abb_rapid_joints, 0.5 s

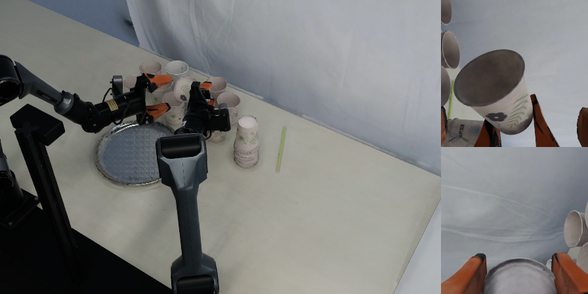R joints 31 113 -60 31 -49 62, 470 -26 202, 96 27 -7, -3 -16 -99, 51. L joints -33 101 -40 -6 -51 -79, 402 66 213, 89 -45 -7, 1 -13 99, 96. Camera -496 -666 1215, 59 36 -72, 53 -85 0
T_ROB_R: MoveAbsJ [31.4,112.9,-59.6,31.5,-49.3,61.6], vmax, fine, tool0;
T_ROB_R: g_MoveTo 51.0;
T_ROB_L: MoveAbsJ [-33.2,100.7,-40.4,-6.3,-50.6,-78.7], vmax, fine, tool0;
T_ROB_L: g_MoveTo 96.0;

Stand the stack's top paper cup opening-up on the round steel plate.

T_ROB_R: MoveAbsJ [33.3,113.9,-60.4,34.4,-53.1,68.2], vmax, fine, tool0;
T_ROB_R: g_MoveTo 49.5;
T_ROB_L: MoveAbsJ [-34.6,103.3,-39.9,-6.4,-57.2,-85.4], vmax, fine, tool0;
T_ROB_L: g_MoveTo 96.2;
